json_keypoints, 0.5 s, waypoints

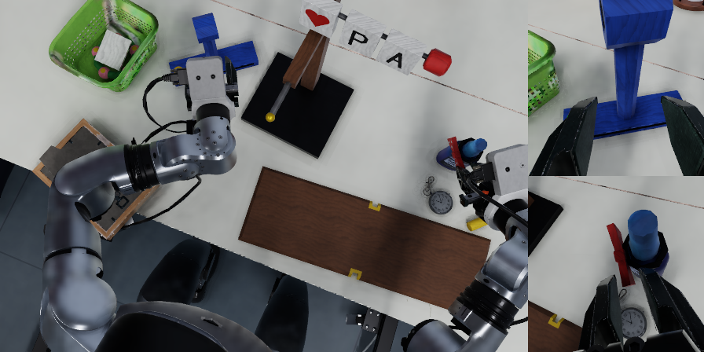R 387 -262 107, 58 47 -67, 61 -79 -3, 19. L 403 162 94, 82 43 -38, 46 -89 0, 46. Camera 133 -37 833, 18 7 -98, 37 -93 0
{"right": {"points": [317.3, -318.7, 187.1, 375.1, -246.9, 107.7, 398.7, -277.5, 106.7]}, "left": {"points": [304.3, 110.8, 139.4, 417.9, 133.2, 93.9, 387.5, 191.4, 94.0]}}

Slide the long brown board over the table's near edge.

{"right": {"points": [294.9, -318.6, 211.4, 315.9, -231.4, 122.1, 375.6, -284.9, 120.0]}, "left": {"points": [304.2, 110.8, 139.3, 417.8, 133.4, 94.0, 387.6, 191.3, 94.0]}}
